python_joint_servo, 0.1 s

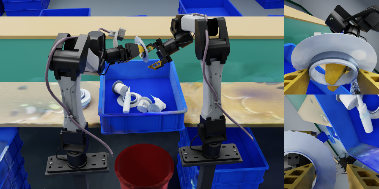R joints 7 109 91 -71 -61 34, 341 -42 209, -9 88 -47, -49 -45 -74, 45. L joints -14 96 47 47 62 -37, 358 -10 242, 24 -97 -2, -76 -20 62, 65. Camera -766 83 857, 80 -8 -59, -9 -100 0
right.servo_j([0.118, 1.905, 1.593, -1.237, -1.071, 0.598])
right.gripper.move(0.045)
left.servo_j([-0.246, 1.673, 0.820, 0.821, 1.080, -0.646])
left.gripper.move(0.065)

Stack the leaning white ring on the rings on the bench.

right.servo_j([0.118, 1.911, 1.603, -1.250, -1.089, 0.596])
left.servo_j([-0.178, 1.609, 0.765, 0.751, 1.136, -0.634])
left.gripper.move(0.063)
